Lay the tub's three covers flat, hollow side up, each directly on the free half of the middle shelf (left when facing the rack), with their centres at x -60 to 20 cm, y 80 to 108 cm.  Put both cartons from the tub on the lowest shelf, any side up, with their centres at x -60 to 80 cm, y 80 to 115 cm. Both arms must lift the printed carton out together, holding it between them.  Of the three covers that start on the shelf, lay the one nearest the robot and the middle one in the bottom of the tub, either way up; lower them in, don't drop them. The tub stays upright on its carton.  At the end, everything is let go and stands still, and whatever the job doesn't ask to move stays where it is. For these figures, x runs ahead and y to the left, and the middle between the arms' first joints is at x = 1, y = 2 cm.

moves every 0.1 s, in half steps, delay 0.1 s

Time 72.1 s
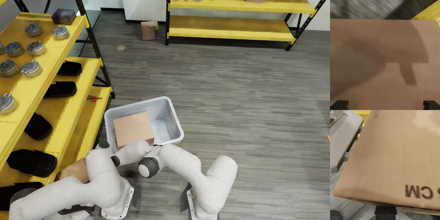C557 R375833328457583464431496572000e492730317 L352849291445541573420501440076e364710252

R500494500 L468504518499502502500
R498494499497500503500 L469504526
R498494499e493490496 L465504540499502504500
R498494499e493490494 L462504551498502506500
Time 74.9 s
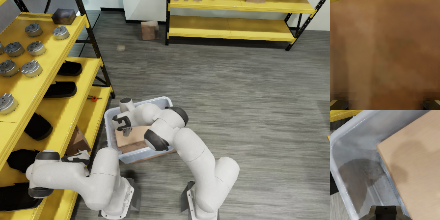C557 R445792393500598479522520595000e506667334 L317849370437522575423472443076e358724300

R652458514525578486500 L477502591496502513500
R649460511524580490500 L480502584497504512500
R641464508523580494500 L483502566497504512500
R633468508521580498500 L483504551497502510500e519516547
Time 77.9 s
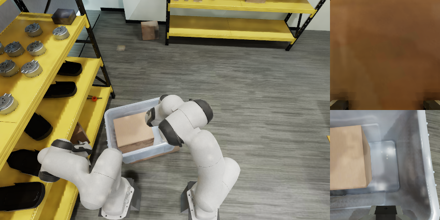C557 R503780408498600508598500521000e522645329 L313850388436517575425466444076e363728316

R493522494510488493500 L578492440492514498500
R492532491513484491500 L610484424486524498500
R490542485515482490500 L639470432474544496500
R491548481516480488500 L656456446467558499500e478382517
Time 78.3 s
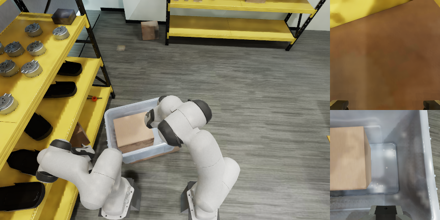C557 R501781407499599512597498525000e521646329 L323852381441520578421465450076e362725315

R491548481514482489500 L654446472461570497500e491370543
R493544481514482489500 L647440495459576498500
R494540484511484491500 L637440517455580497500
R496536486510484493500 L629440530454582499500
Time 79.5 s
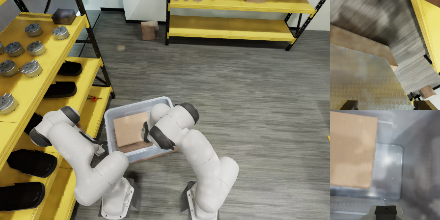C557 R493794400501598522592490538000e512655330 L375831388534569564428475565056e378682343

R488538490501490502500 L545404524463570514490
R488538492501492502500 L540404520466568517500
R487540494501492504500 L539404522467566520490
R485542494499492504500 L539404524470568523500
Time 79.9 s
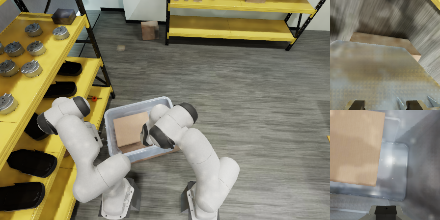C557 R490798396499598521591493540000e512657332 L384816394550580532460489591042e394668351

R481546492498494506500 L550408527474572526491
R479550492496494507500 L561412533476576526500
R478552491496496507500 L581426536479580527490
R478552491495496509500 L594440540484582527500
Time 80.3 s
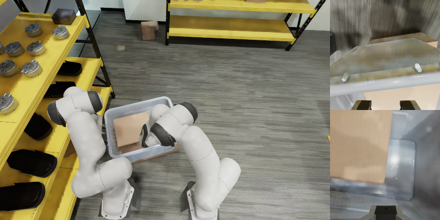C557 R486803393495598518592497540000e513660335 L392804398548588505491499600029e408659353

R479552492495498509500 L609462549490582526490
R479554492495498511500 L615478555494584527500
R481554492493498510500 L620494567502584528491
R483556493493498510500 L621504584509584528500
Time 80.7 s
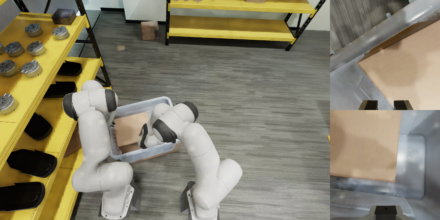C557 R482808390490598514592504538000e515664340 L411798405535592482530507595016e426654356

R485556495493498508500 L616514609519582528492
R485556495495498509500 L609524626525580528500
R485556495495498509500 L597536643533576529492
R485558494495498509500 L590548656536572527500
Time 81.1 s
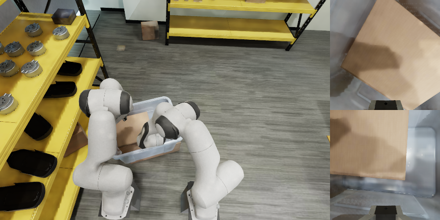C557 R478813388484598509593511536000e518669345 L431796418516597479564506577000e441656357

R489558495496498507500 L579560665541570524500
R490560497496498507500 L572568673543570523500e547616551
R492562498498496506500 L562582672544566519500e534636556
R494564498498496506500 L556594671543562517500
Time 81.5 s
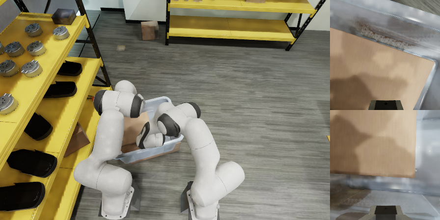C557 R476819387480598505593517533000e520674349 L446801438500600495584502555000e451665361

R498564499499496504500 L545608645536552513500
R500562500 L535618621531542509500
R501554502501494502500 L524614588523532507500
R501548502504494501500 L516602565517524505500
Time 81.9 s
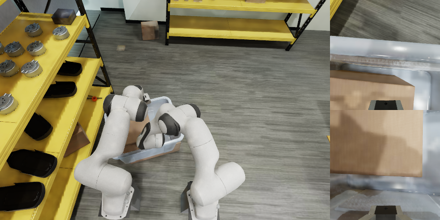C557 R474825386479598503593519531000e521680352 L452813455495599511593501537000e455682367

R503536503504494501500 L509570547514518502500
R504528501504494501500 L508540538510514501500
R506522502504492501500 L505518533510512501500
R506518502504492501500 L504506530508512500500
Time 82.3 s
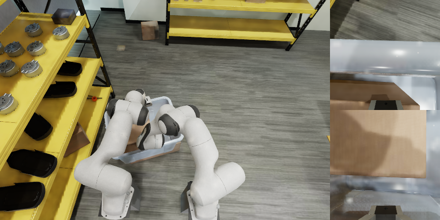C557 R474828386478597503593520531000e521683353 L453823458494599514594501533000e455694369

R508518502504492499500 L501506525508512500500
R508518500502494499500 L500508521506512500500
R506518500 L499510516506510500500
R504514499 L501512511504506499500
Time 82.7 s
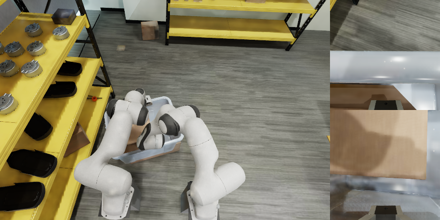C557 R474829386478597504592520533000e521684353 L453822461494599516595501530000e455694369

R502508501 L502512507
L503506503
L504502501
R499496502 L504496501
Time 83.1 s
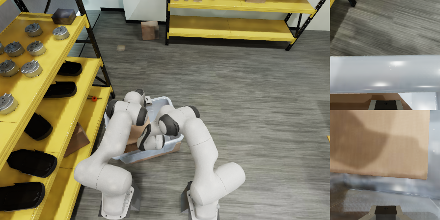C557 R475831386478597504592520534000e521686354 L453824462495598518596500528000e454697370

R502496501 L502494501
R502496499 L501496498
R502496499 L499496496
R501496498 L499498496
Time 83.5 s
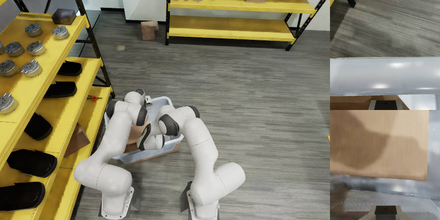C557 R475831387478597504592520534000e521686354 L454824462495598518596500528000e454697370

R501496498 L499498496
R499496498 L499498496
R499496498 L499498496
R499496498 L499498496
R499508498 L497508495496498499500
R499520498 L496520493
R501534498 L495534494
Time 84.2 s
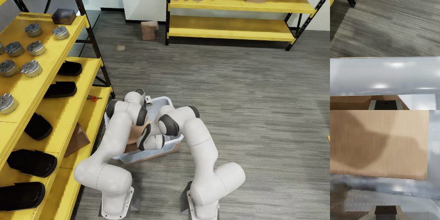C557 R475831386478597504592519534000e521686354 L454824462495598518596500528000e454697370

R502548499 L497546495
R501564502 L500560500
R501578504 L502570507
R498576506 L503568511
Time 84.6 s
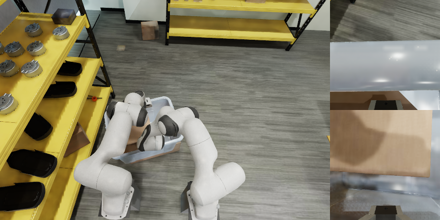C557 R475835385478598503592520534000e520689354 L453829460494599516596501528000e453700370

R498570508 L502564513
R498558508 L502550515
R497546510 L502538515
R497532510 L504524516
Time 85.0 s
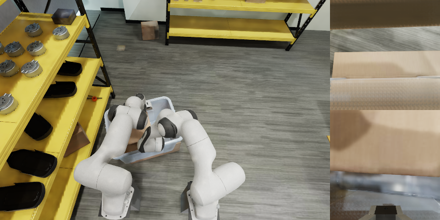C557 R475843385478598502592520533000e520697355 L453837460494599516596501527000e453708370

R497522510 L504512514
R498516508 L506508508495498496500
R498514506 L506506502491498495500
R498512508506498502500 L510508488481502492500
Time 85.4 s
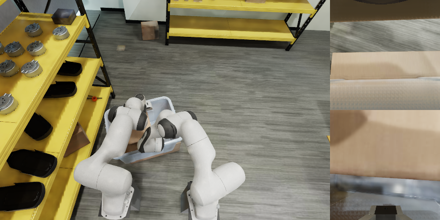C557 R475844386478598503592520533000e520699355 L453838460495599515596501527000e452710370

R498510508506498502500 L511508478472506490500
R496506513508498502500 L513506469464508487500
R492502519510500503500 L515502463458510486500
R491498524512500503500 L515500463460510486500
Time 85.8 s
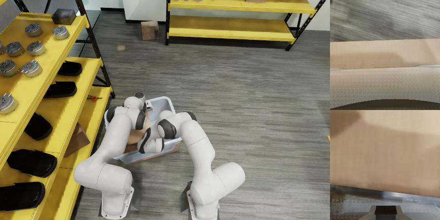C557 R475846387478597506592519534000e520700355 L455840456499600502597501525000e450710370

R490498526513502506500 L515498465462510487500
R491500518509500505500 L511498478476508489500
R492498519507500504500 L511502483486506492500
R492496519505500504500 L515508486491504495500
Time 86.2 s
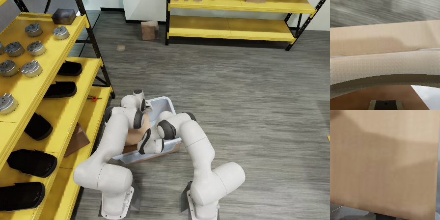C557 R474846389477597510592518534000e519702355 L455838453503599486598500522000e447710370

R490494520 L515510486493504496500
R491494518 L515510486493502496500
R491494518 L515510486493502496500
R491494518 L514510487493502496500
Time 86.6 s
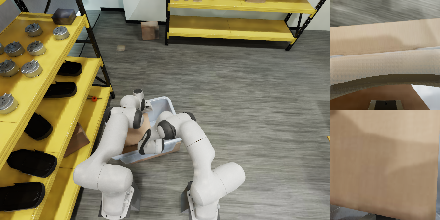C557 R474846389477597511592518534000e519702355 L455838452504599485598499521000e447710370

R490494520 L514510487494502498500
R490494520 L512510487
R490494520 L512510487
R490494520 L512510487
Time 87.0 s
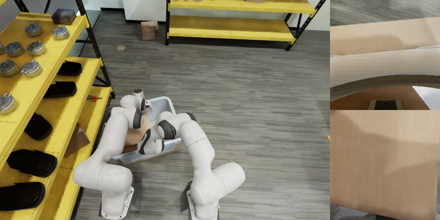C557 R474846389477597511592518534000e519702355 L455838452504599485598499520000e447710370

R490494520 L512510487
R490494520 L512510487
R490494520 L512510487
R490494520 L512510487
R490494520 L512510487
R489488524 L513504483
R489480530 L513498477
R490470528 L513488477
R490458528505500504500 L513476477
R492442529505500504500 L511460476
R492428529505500504500 L511446476494500498500
R496410528 L510432474492500498500
R499398525 L511424470492500498500
R504390522 L510420465490500497500
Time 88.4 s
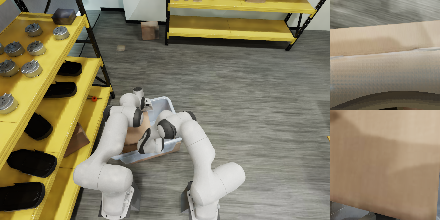C557 R474841390477597512592518535000e520697355 L455832454505599486598498521000e447705371

R509388519 L509418461490500497500
R511388518 L511418457488502497500
R516390517501506502500 L511420457488502499500
R518392516501506502500 L513422456488500499500
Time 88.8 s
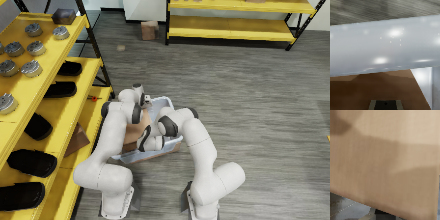C557 R474832391477596513591517537000e520689354 L455823455505599486598498520000e447697371

R520392516501506504500 L513426456488500499500
R520394516499508504500 L515430456488500499500
R522398517499508504500 L517434457490500499500
R524404517499508502500 L521440458490500499500
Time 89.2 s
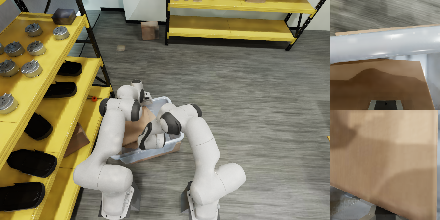C557 R476822392476596514591517537000e523680353 L456813455506599484598498520000e447689370

R525408516501508502500 L523446457490500499500
R525416516501508502500 L525454457488500499500
R527422516501508502500 L527460458487500500500
R528432519501508504500 L528468460489498501500
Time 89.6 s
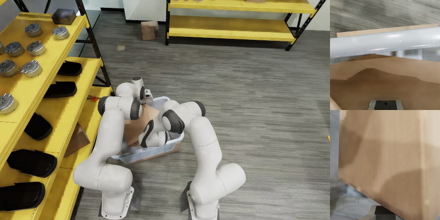C557 R479814392477596514591517537000e526672352 L458806455506598483598497520000e447684369

R527438521501508504500 L530474463489498501500
R525446520501506504500 L529480465489498501500
R522452517503504503500 L526484468489496501500
R515456513 L521488473491496502500
